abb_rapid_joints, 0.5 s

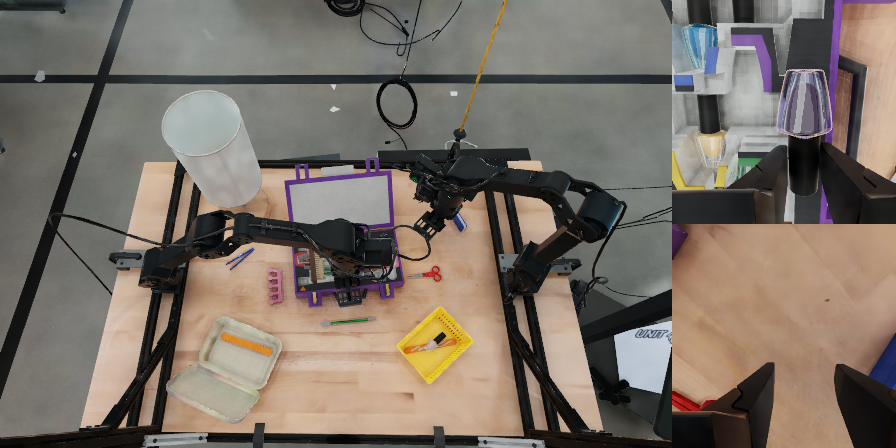R joints -35 91 55 -53 0 7, 152 -253 75, 0 0 -100, 74 -68 0, 30. L joints 1 134 116 -69 -1 -7, -3 -10 80, 1 -7 -100, -99 -13 0, 15. Camera -299 4 1055, 41 1 -91, 1 -100 -1
T_ROB_R: MoveAbsJ [-35.3,90.7,54.7,-53.3,-0.1,7.0], vmax, fine, tool0;
T_ROB_R: g_MoveTo 29.9;
T_ROB_L: MoveAbsJ [1.0,134.4,116.3,-68.7,-0.9,-7.1], vmax, fine, tool0;
T_ROB_L: g_MoveTo 15.3;

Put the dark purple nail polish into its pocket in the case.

T_ROB_R: MoveAbsJ [-47.4,87.7,51.5,-53.1,0.0,9.4], vmax, fine, tool0;
T_ROB_R: g_MoveTo 29.5;
T_ROB_L: MoveAbsJ [4.5,135.5,116.1,-67.3,-0.8,-3.7], vmax, fine, tool0;
T_ROB_L: g_MoveTo 0.0;
